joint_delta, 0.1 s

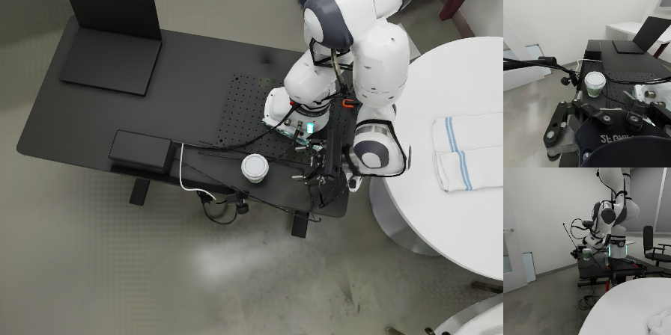R joints -30 -5 -19 -168 -49 108 -11, -19 -217 158, -86 -6 -51, -7 100 -1, 89. Camera -63 -626 1391, -6 29 -96, 98 20 -1

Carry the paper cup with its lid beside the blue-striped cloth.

R446535451477398554516500
